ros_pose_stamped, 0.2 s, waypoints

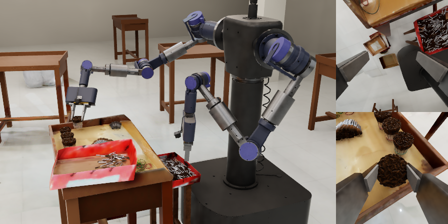R 767 -284 73, 31 59 -75, 89 -46 0, 46. L 390 276 70, 5 -2 -100, -34 -94 0, 89. Camera 978 1679 808, -32 -88 -34, -94 34 0
right_pose: {position: {x: 0.7673, y: -0.2843, z: 0.0732}, orientation: {x: -0.798, y: -0.488, z: -0.304, w: 0.183}}
right_gripper: {position: 0.0462}
left_pose: {position: {x: 0.3896, y: 0.2761, z: 0.0695}, orientation: {x: 0.985, y: -0.173, z: 0.028, w: 0.004}}
left_gripper: {position: 0.0893}

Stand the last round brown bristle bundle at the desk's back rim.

right_pose: {position: {x: 0.8230, y: -0.2862, z: 0.0732}, orientation: {x: -0.840, y: -0.407, z: -0.323, w: 0.154}}
right_gripper: {position: 0.0006}
left_pose: {position: {x: 0.3874, y: 0.2730, z: 0.0677}, orientation: {x: 0.985, y: -0.170, z: 0.026, w: 0.004}}
left_gripper: {position: 0.0900}
